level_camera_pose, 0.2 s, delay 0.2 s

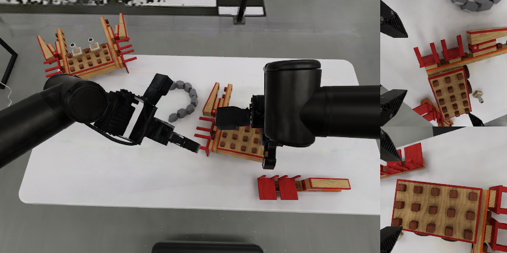R 219 620 193, 20 98 -6, 12 3 99, 103. L -4 623 204, 60 80 -3, 69 -54 -49, 87. Camera 740, 0 92 39, 100 0 0
R555655298520598494512503599103 L499656301560580497569446451087

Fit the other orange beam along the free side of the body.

R565655290513599496498504600103 L504655302557582496563453438088
